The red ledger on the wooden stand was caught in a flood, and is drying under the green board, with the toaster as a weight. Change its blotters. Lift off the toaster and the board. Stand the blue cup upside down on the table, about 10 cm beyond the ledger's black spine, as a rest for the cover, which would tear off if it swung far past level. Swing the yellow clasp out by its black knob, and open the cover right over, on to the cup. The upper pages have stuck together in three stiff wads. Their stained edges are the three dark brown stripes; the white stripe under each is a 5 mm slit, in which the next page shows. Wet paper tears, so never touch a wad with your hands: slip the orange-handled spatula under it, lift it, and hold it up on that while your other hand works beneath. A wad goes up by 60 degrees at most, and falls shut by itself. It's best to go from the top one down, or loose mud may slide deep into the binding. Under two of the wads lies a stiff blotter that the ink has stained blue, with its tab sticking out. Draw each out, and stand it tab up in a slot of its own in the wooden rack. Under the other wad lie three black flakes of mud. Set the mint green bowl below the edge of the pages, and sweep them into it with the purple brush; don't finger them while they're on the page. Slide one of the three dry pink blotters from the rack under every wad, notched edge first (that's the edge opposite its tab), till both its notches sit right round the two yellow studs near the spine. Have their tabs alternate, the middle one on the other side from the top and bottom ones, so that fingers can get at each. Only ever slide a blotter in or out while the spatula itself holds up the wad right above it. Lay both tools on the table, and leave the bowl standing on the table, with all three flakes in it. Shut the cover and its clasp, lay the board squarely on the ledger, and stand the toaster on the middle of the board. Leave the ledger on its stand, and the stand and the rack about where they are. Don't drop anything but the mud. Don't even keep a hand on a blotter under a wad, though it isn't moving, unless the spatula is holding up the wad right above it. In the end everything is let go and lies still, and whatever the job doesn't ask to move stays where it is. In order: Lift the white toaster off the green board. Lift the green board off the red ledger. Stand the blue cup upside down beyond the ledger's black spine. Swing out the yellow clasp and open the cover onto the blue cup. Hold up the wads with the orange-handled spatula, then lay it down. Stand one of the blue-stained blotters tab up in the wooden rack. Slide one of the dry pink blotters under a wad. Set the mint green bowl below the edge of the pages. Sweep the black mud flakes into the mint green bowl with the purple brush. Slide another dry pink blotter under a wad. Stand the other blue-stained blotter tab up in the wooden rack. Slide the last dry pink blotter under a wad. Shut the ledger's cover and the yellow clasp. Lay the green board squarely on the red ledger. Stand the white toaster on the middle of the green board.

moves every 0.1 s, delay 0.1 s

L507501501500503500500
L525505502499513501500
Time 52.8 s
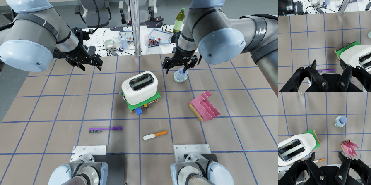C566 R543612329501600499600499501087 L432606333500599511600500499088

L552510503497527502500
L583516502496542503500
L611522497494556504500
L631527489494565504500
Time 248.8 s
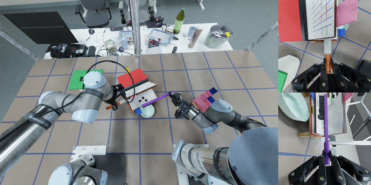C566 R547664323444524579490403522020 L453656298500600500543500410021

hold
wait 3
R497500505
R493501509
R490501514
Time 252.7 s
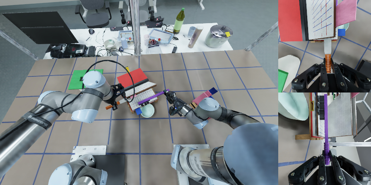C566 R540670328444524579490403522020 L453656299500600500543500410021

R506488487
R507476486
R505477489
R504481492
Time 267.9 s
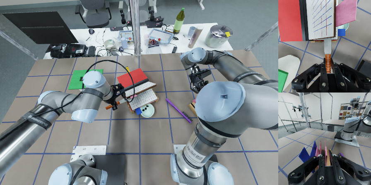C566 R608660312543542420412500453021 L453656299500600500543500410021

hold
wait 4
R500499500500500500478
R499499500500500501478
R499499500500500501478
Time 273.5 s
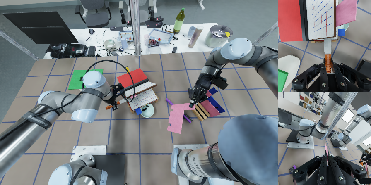C566 R562632284451543424417450526003 L453656299500600500543500410021

R419528496513548525497
R429526503513545522497
R439523508513542519497
R451520511512538516497
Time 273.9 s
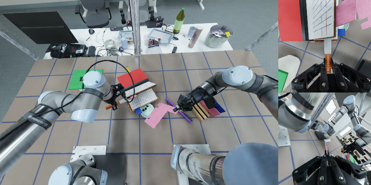C566 R539640282415534459449430549003 L453656299500600500543500410021

R461517512511533513497
R471513512509526510497
R481509509507519507497
R488505507504512504497
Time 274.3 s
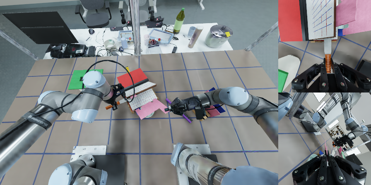C566 R531644284405527483468422553003 L453656299500600500543500410021

R494503504502507502497
R497501503501504501497
R499500502
hold
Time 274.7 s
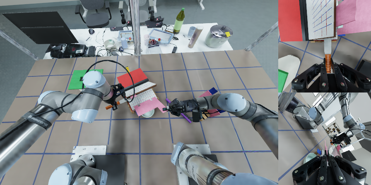C566 R529645285404525491474420554003 L453656299500600500543500410021

hold
hold
hold
hold
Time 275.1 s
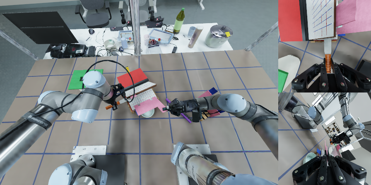C566 R529645286403525492475419554003 L453656299500600500543500410021

hold
R499505501503500501497
R499511503506499503497
R498517505509499504497
R497521506511499506497
R497519505510500505497
R497519505510500505497
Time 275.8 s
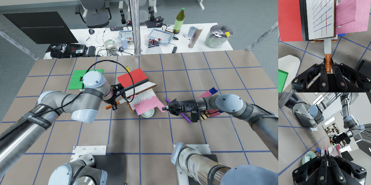C566 R529648287403522493477415548003 L453656299500600500543500410021

R497520505511500505497
R497521506511500506497
R496523506512500506497
R497520505510500505497
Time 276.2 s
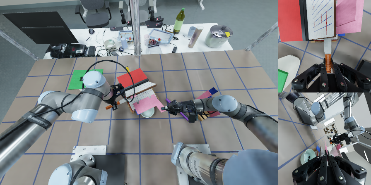C566 R528653289402518496482410539003 L453656299500600500543500410021

R496520505511499505497
R496520505511499505497
R496521506512499506497
R496523506512500506497
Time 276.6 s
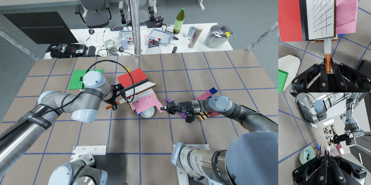C566 R527657290401515497485406532003 L453656299500600500543500410021

R497520505510500505497
R497520505510500505497
R497520505510500505497
R497520505510500505497
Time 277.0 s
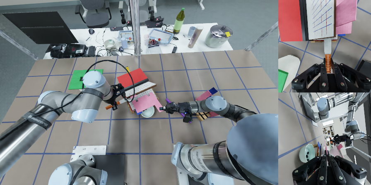C566 R527662291401511498489403523003 L453656299500600500543500410021

R497520505510499505497
R497519505510499505497
R497515504508499504497
R497513505507500503497
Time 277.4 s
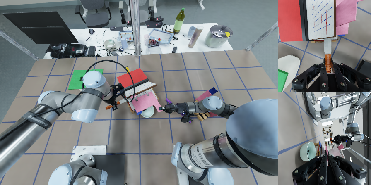C566 R526667292400507498493401515003 L453656299500600500543500410021

R497511506506500503497
R497510507505500502497
R496509507505500502497
R496508507504500502497
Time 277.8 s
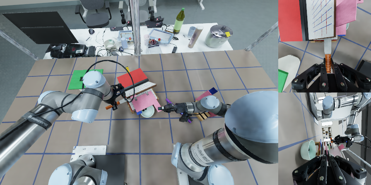C566 R525669294400504498495401509003 L453656299500600500543500410021

R496508506504500502497
R497507506503500502497
R497507505503500502497
R497506505
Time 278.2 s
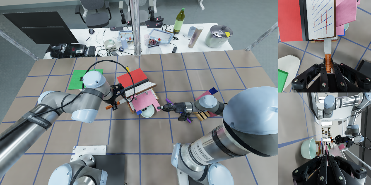C566 R525671295400503498497400506003 L453656299500600500543500410021

R498505504
R498505504502500501497
R498504503
R498504503
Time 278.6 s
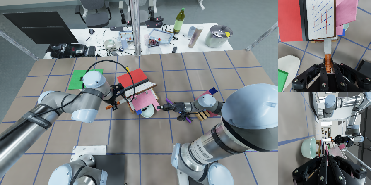C566 R524672297400502498498400504003 L453656299500600500543500410021

R498504503502500501497
R498504503
R498504503
R498503502502500501497
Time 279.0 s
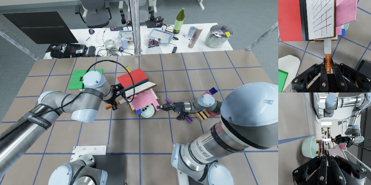C566 R524673297400501499499400503003 L453656299500600500543500410021

R498503502
R498503502
R498503502
R498503503502500501497
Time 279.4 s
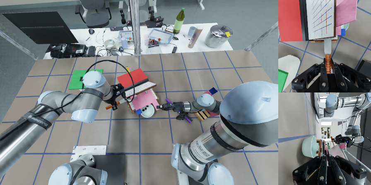C566 R524674298400501499499400502003 L453656299500600500543500410021

R498504503
R499503502
R499502501
hold
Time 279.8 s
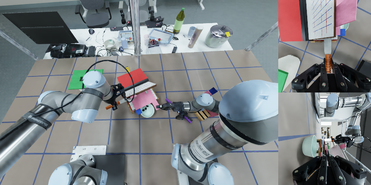C566 R523675299400500499500400500003 L453656299500600500543500410021

hold
hold
R498501502
R496501504
R495501506
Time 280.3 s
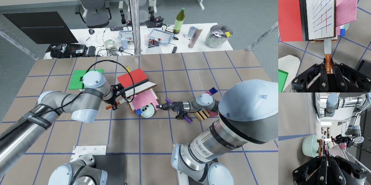C566 R523675299400500499500400500003 L453656299500600500543500410021

R495500507
R495500508
R496500508
R496500508
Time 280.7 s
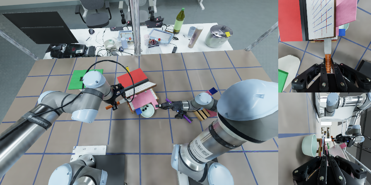C566 R522675300400500499500400500003 L453656299500600500543500410021

R497500507
R497500506
R497500506
R498500505
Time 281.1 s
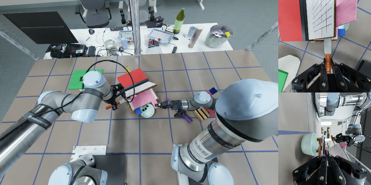C566 R521675302400500499500400500003 L453656299500600500543500410021

R498500505
R498500504
R498500504
R498500504
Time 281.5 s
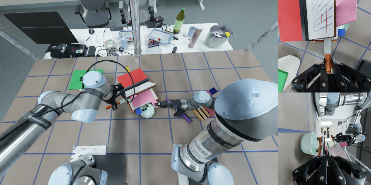C566 R520675303400500499500400500003 L453656299500600500543500410021

R498501504
R498501504
R498501504
R499500504
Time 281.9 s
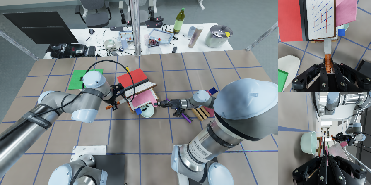C566 R520675304400500499500400500003 L453656299500600500543500410021

R499500504
R499500504
R499500503
R499500502
